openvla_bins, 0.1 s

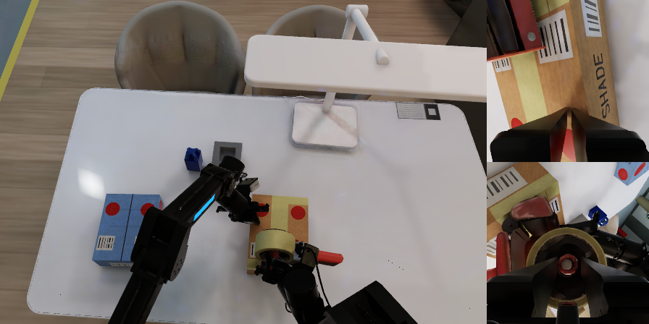R 74 234 916, -31 -39 87, -79 -40 -47, 23. L 37 171 1067, 56 56 61, -77 8 64, 0. Camera 1104, -1 -49 -87

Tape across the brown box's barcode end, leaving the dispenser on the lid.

137 129 127 128 128 128 0 128 128 128 128 128 128 0
